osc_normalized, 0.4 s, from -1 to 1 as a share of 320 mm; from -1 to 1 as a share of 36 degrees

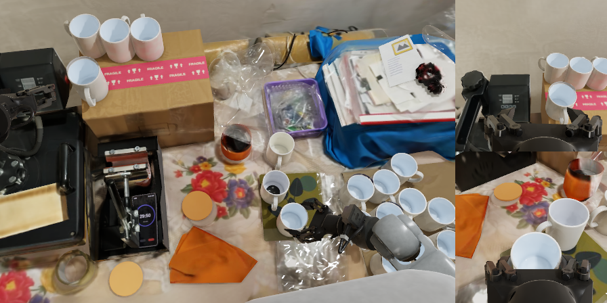R 343 -208 71, 42 53 -73, 78 -62 0, 78. L 604 332 463, 77 -4 -64, -6 -100 0, 88. Camera 110 17 1087, 42 -7 -91, -18 -98 0

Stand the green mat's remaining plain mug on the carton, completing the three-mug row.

[-0.001, -0.002, 0.054, 0.001, 0.004, -0.002, -0.33, 0.000, 0.000, 0.000, 0.000, 0.000, 0.000, -1.00]
